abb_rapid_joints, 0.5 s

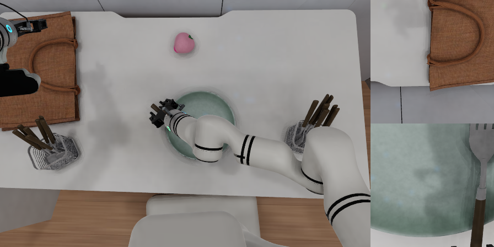R joints 59 124 -146 -62 22 40 -138, 360 123 49, 40 47 -79, -75 66 0, 38. L joints -60 -40 148 91 -71 -52 125, 506 389 303, 58 20 -79, -11 98 17, 61. Camera 158 -9 889, 18 6 -98, -1 -100 -6
T_ROB_R: MoveAbsJ [59.3,123.7,-145.7,-62.1,22.3,40.2,-138.5], vmax, fine, tool0;
T_ROB_R: g_MoveTo 38.1;
T_ROB_L: MoveAbsJ [-60.3,-40.4,148.4,90.6,-71.3,-52.4,125.5], vmax, fine, tool0;
T_ROB_L: g_MoveTo 60.7;

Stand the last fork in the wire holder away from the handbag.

T_ROB_R: MoveAbsJ [62.8,124.0,-148.9,-58.3,23.9,37.1,-134.6], vmax, fine, tool0;
T_ROB_R: g_MoveTo 0.0;
T_ROB_L: g_MoveTo 62.0;
